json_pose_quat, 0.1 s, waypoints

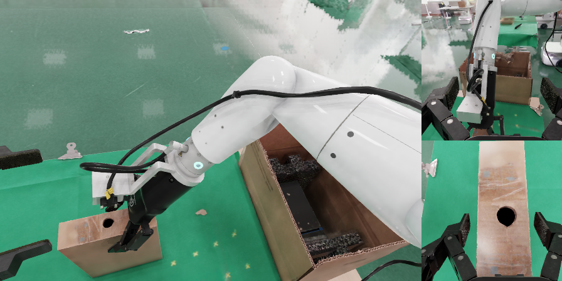R 441 50 215, -3 63 -78, 100 5 0, 80. L 379 58 492, 20 -97 -15, -98 -19 -5, 99. Camera 227 -48 745, 59 -23 -77, -24 -96 10
{"right": {"position": [0.441, 0.050, 0.215], "rotation": [0.240, -0.649, -0.685, -0.230], "gripper": 0.080}, "left": {"position": [0.379, 0.058, 0.492], "rotation": [0.399, 0.576, -0.494, 0.514], "gripper": 0.099}}

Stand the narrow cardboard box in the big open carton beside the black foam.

{"right": {"position": [0.440, 0.052, 0.212], "rotation": [0.241, -0.652, -0.681, -0.230], "gripper": 0.076}}
